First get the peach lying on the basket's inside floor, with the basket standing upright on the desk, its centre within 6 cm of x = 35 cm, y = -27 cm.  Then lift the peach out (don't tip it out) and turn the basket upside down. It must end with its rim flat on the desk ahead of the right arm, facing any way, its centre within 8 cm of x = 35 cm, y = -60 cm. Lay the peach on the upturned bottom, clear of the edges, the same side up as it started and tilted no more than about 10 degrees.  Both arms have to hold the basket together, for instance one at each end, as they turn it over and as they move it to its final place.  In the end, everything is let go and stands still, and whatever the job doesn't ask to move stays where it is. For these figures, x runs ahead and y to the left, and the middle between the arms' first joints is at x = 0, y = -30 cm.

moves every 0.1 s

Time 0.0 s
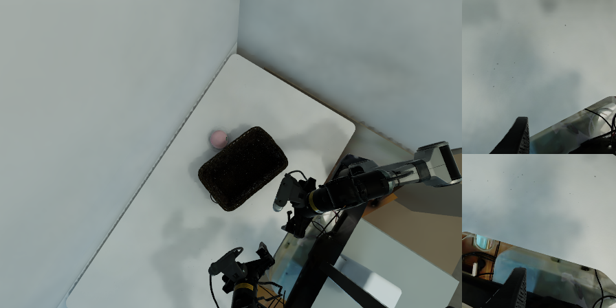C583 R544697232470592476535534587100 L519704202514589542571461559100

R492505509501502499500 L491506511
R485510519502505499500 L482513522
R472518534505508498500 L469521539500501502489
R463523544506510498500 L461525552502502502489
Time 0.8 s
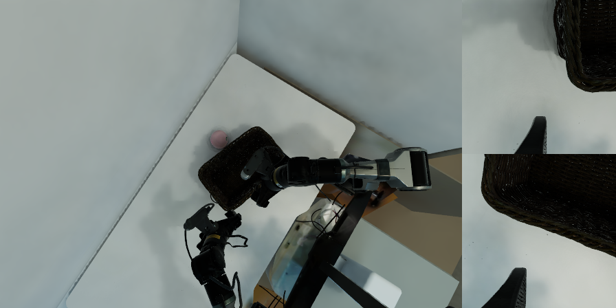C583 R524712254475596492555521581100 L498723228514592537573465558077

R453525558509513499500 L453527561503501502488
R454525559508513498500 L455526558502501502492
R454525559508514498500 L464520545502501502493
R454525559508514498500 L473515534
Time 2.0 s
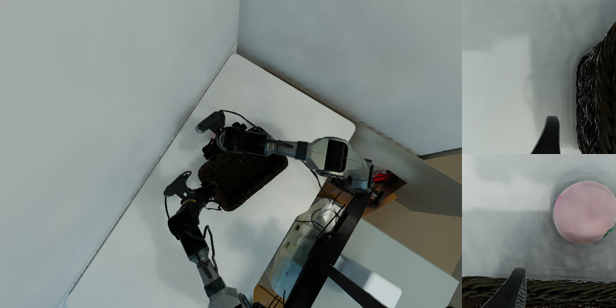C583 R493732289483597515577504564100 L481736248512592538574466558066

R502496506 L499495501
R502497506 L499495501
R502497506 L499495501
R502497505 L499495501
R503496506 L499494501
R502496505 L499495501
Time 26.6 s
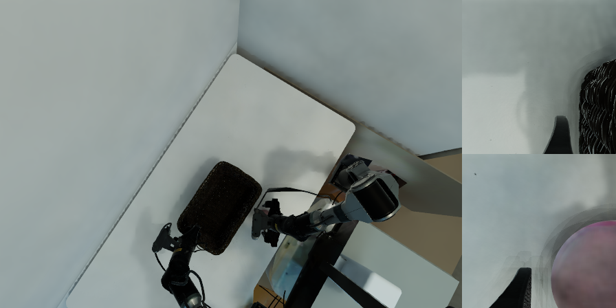C583 R534762219470595501504500600094 L468749211502593537552467578056

R503500500
hold
hold
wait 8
R501487501
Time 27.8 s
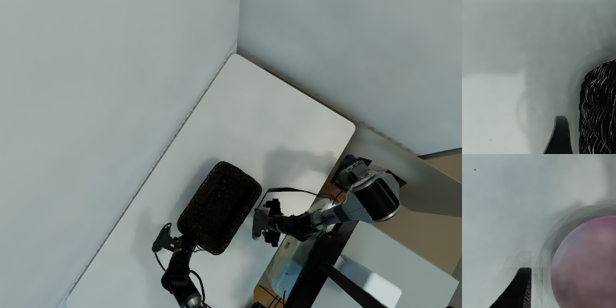C583 R535762219470595501503500600094 L468749211502593537552467578056

R503474501
R504454501
R505441502
R497438515497504497500
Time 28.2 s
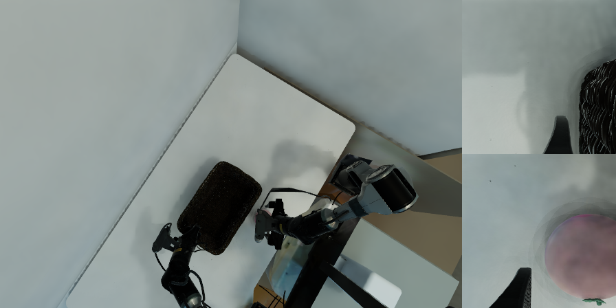C583 R535747219469595501504501600094 L468749211502593537552467578056

R491441528494507496500
R480461546491512494490
R472478557488514493490
R466492563487516493488
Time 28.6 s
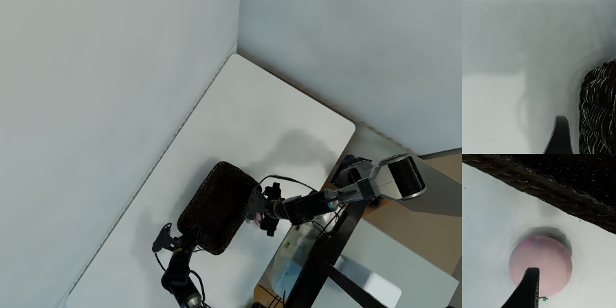C583 R528734234474596495518510598083 L468749211502593537552467578056

R464498563486516493493
R463501562485515492491
R463501562485515493494
R465501559485514493491
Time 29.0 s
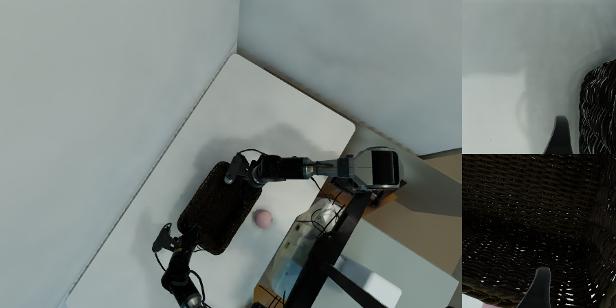C583 R515734256479597485537522590072 L468749211502593537552467578056

R467501556486514494494
R475501543489511495494
R481501532491508496500
R490500517494504497500
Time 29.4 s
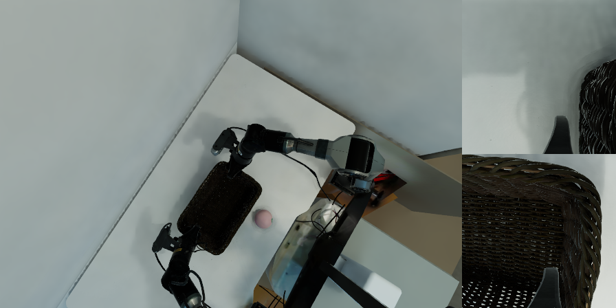C583 R506734270481596478550529582065 L468749211502593537552467578056

R496500507496501498500
R499500502
hold
hold
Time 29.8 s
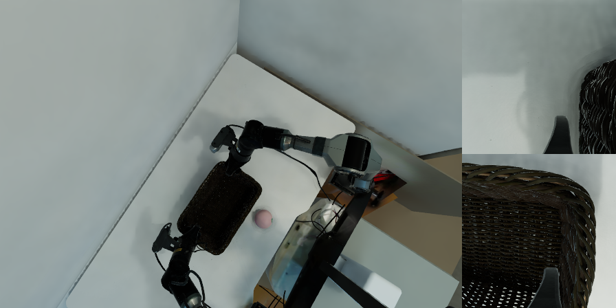C583 R506734271482595476551530581065 L468749211502593537552467578056

R498501501
hold
hold
hold
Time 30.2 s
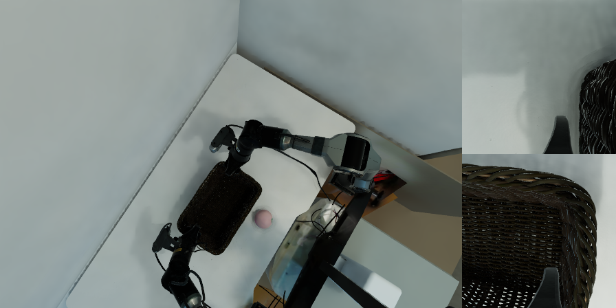C583 R506735271482595476551530581065 L468749211502593537552467578056

hold
hold
hold
hold
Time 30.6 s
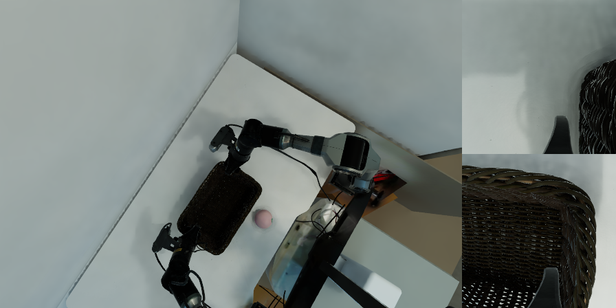C583 R505735272482595475551531581065 L468749211502593537552467578056

hold
hold
R498507495500500500488 L501500499497502496496
R496515490500500500488 L502501499494505491500
R494526485500500500490 L503500498492507489494
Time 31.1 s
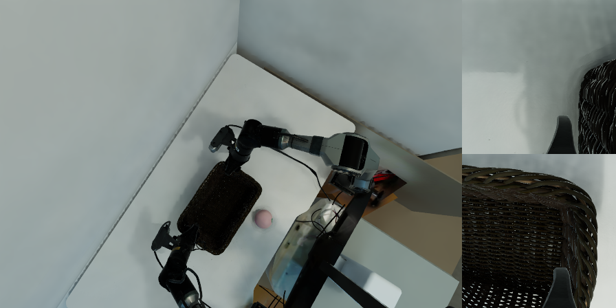C583 R505737271483595475551531581052 L468749212508593535552466578052

R493535483500500500495 L504499497491507489500
R493532485 L502498497494505493500
R494526489 L501498497497503496500
R495515494501500502460 L500498498498502499460
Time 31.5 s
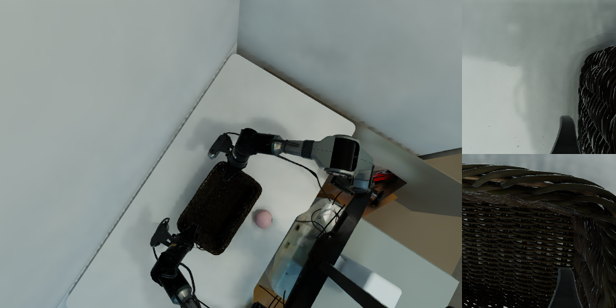C583 R504746267484595474551530580042 L469749211517594529553467578043

R497507496501500502460 L499498499499501500460
R498503497501500501466 L499498499499501500465
R499502497501500501484 L499498499499501500483
R499502498500501500485 L499498499499501500486
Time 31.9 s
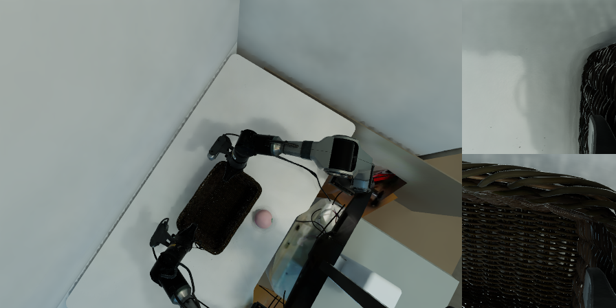C583 R503747267483595474550531581017 L469749211517594529553467578015

R499502498500501500485 L499498499499501500486
R499502498 L499498499499501500486
R499502498 L499498499
R499502498 L500498499
R499502498 L500498499
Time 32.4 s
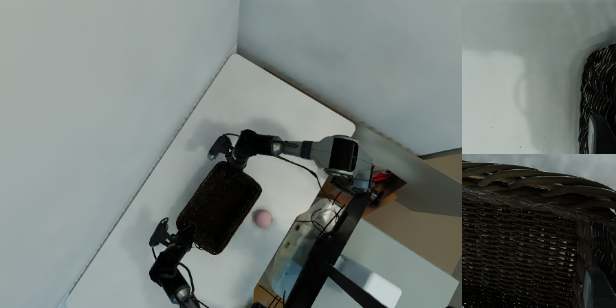C583 R503747266483595474550531581017 L469749211517594528553467578015

R500502499
R500502499
hold
hold
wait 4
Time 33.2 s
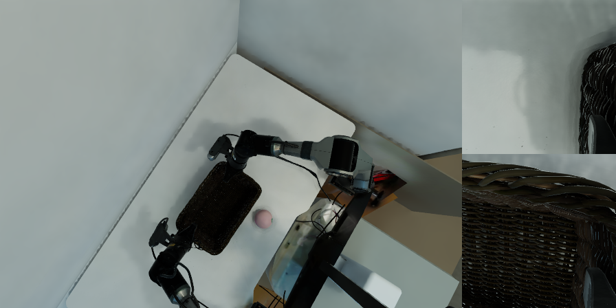C583 R503747266482595474550531581016 L468749211517595528554467578015

hold
hold
R500490501503500504490 L501489501503500504490
R500478503505499508490 L501479502506499508490
R500465506510499515490 L502466504510499515490
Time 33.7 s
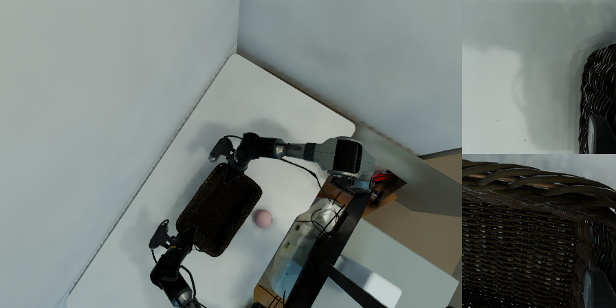C583 R504745265479595476548531582016 L469746209514595529555469577015

R499454510513499521490 L502456509514499521490
R497453514516499526490 L501455513517499526490
R496456515518498528490 L499457515519499528490
R494462516518499529490 L497464516519499529490
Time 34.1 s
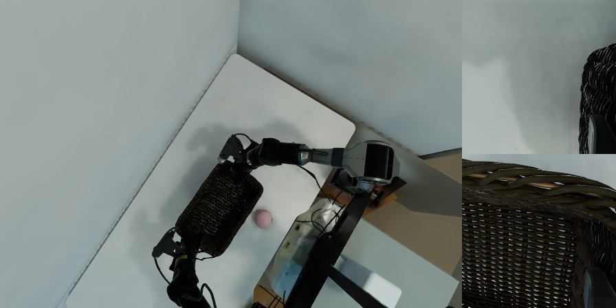C583 R505733267455589490540529587016 L470734211489590543562472573015

R491465517519499530490 L494467517519500530490
R487471518519499530490 L490474518520500530490
R483475519519499530490 L486479520521500530490
R478480520520499530490 L480487521522500530490
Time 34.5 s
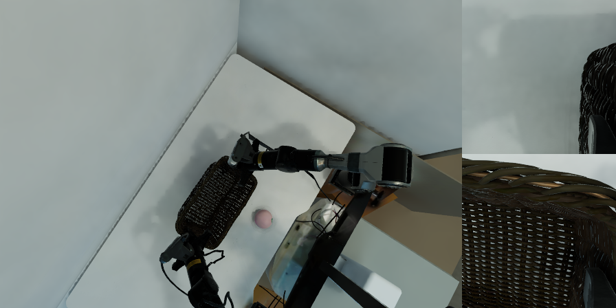C583 R503730271431573505532524592016 L468730215465574558570479569015

R475483521521499531490 L476490523522501531490
R470488521521499531490 L470495524523501531490
R467494521521500530490 L467502525522501530490
R469499517519501527490 L468506522520502526490
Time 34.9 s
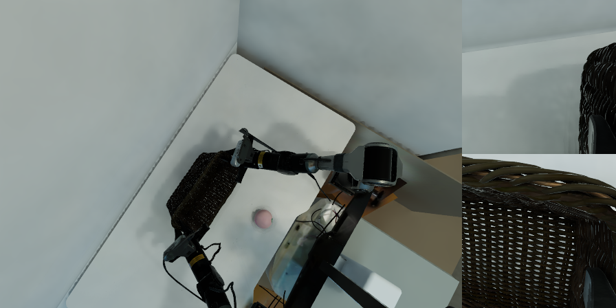C583 R496733277414548518527514595016 L459734222449548571576487564015

R473500514517501524490 L470507518518503524490
R480498508514501519490 L478504513515503519490
R487500504510501514490 L486506507511502513490
R493499501505501508490 L494504503507501508490
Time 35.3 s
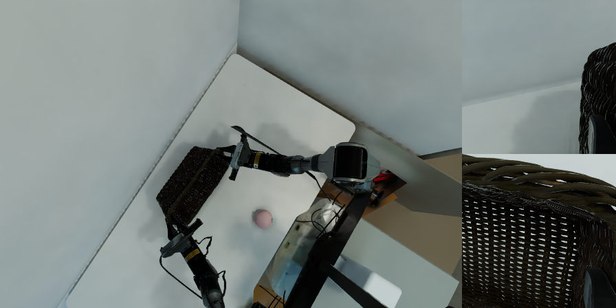C583 R490736280407527524526505596016 L452736227443528578580493560015

R495498500502500504490 L498503501504500504490
R497497499501500501533 L500502499502500502534
R497496499500500501533 L500502499501500501534
R497497499500500500526 L501501499502500501527
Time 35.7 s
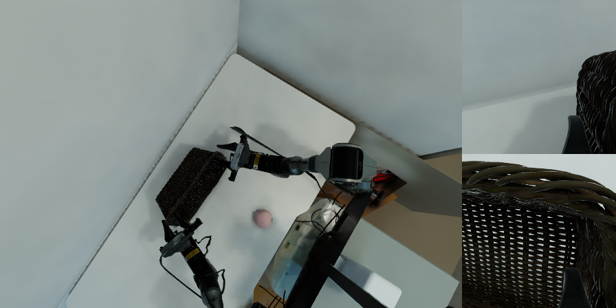C583 R490736279406525524526506596045 L451737227443526578580494560044

R497496501502500500507 L501500499502500501508
R498496502
R498496503
R498497503
R498496503
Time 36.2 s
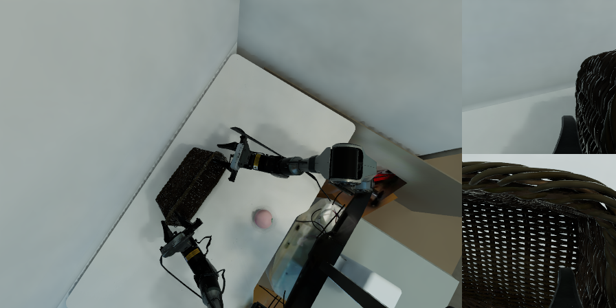C583 R490736279406525524526507596048 L452737227443525579580494560048

R498496503
R498496503
R498496503
R498496503
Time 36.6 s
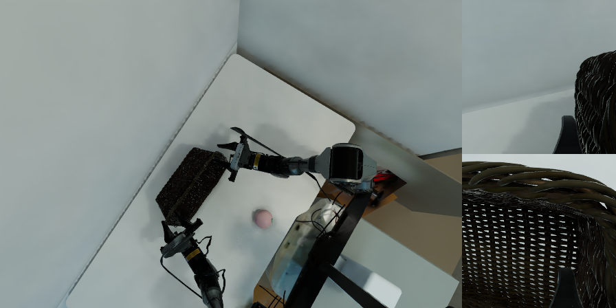C583 R490736279406525524526507596048 L452737227443524579580494560048

R498496502
R498497502
R498497501
R498497501
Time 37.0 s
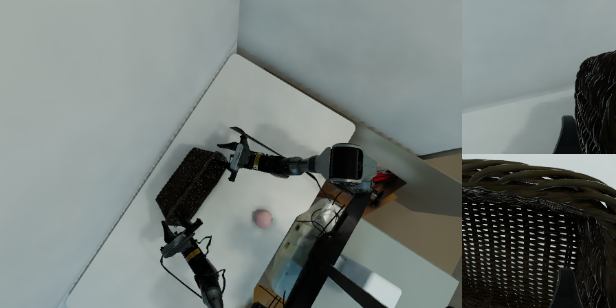C583 R490736279406525524526505596048 L452737227443524579580494560048

R498497501
R497497501
R498497501
R498498501
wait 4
R500500500498499494500 L500502500494499497500
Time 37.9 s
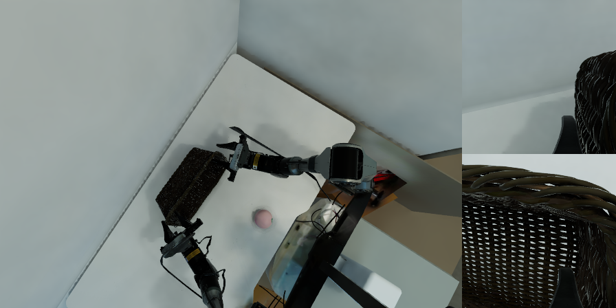C583 R489735279406525524526505596048 L452737227443525579580494560048

R501501500496498488500 L500503499488499494500
R503503499494496479500 L501504498479499489500
R504504499493495473500 L501500499475500486500
R507507497492494467500 L503501499471502482500
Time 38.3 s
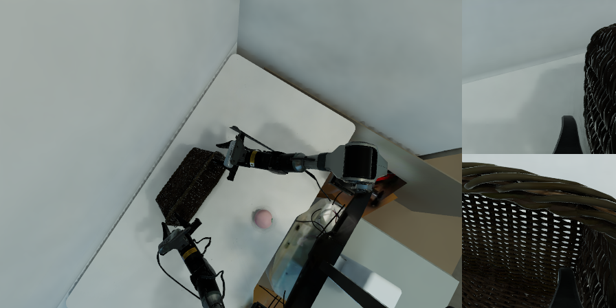C583 R489736279414547518524507597048 L451740225447548570579498561048

R509509496492494464500 L506503497469504480500
R511511495492494463500 L508505495469506478500
R513511495492494463500 L509505494470508477500
R513510497493496464500 L509504494473509477500
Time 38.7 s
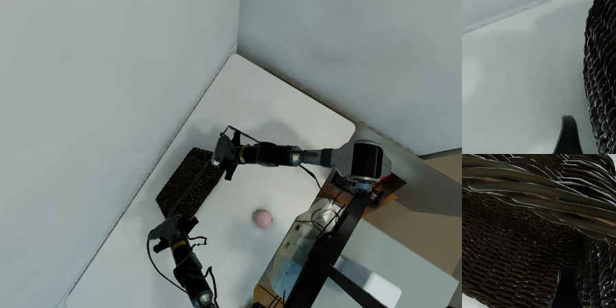C583 R490737277437577507519507598048 L453740223466579551582499557048

R513512499493497465500 L509506494475510476500
R513512500494498470500 L507505493479508479500
R512510501496499475500 L507503495484507483500
R509507502498500484500 L506500497491505489500
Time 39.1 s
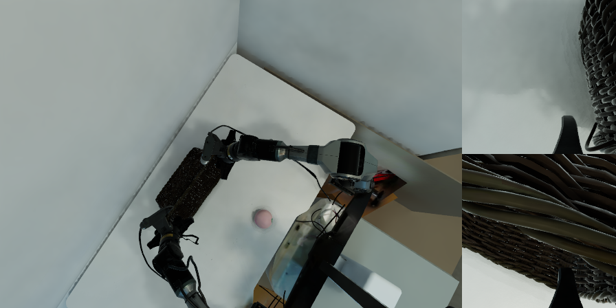C583 R492738276463593500518507598048 L454742221487593533586494551048

R507505503499501491500 L505498498496503494500
R505504503500501496460 L503497500499501497460
R503503503500502498460 L502496501500501499460
R502503503500502499466 L501496502500500499466
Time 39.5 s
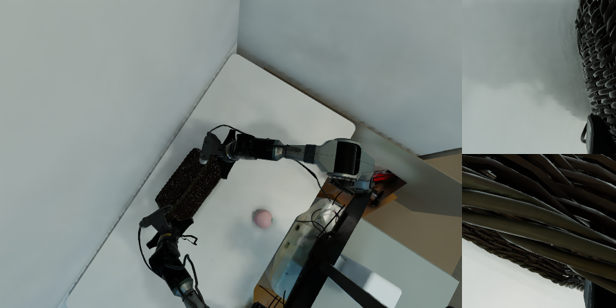C583 R493739276467594500518506598016 L455742220490595531586492551018

R502503503500501499485 L502496502500501499483
R502503502500502499485 L502496502500501500483
R502502502500502499485 L502496502500502500483
R502502502 L502497502
R501502502 L502496502
R502503502 L502496502
R502502502 L502496502
R502502502 L502497502
R502502502 L502497502
R501502502 L502497502
R501503502 L502497502
R501502502 L502497502
